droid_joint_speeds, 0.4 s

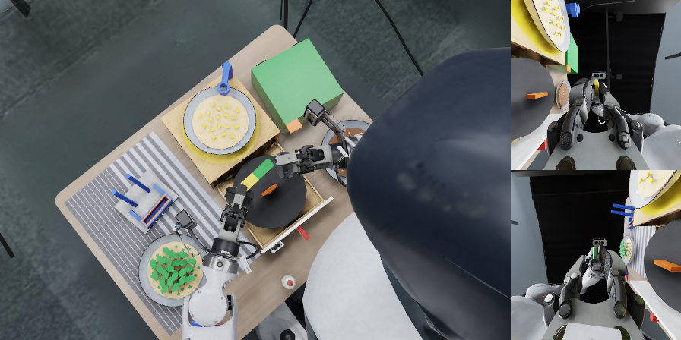R joints -95 -46 51 -103 24 -25 14, 298 -37 216, 55 83 1, 0 1 -100, 35. L joints 97 -51 -55 -99 -22 -29 -18, 307 64 217, 57 -82 0, 0 0 100, 6. Camera 176 135 1134, 15 -13 -98, -65 -76 0

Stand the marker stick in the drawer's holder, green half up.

[0.06, -0.08, -0.03, 0.03, -0.03, 0.06, 0.00, 0.71, 0.00, 0.00, 0.00, 0.00, 0.00, 0.00, 0.00, 1.00]
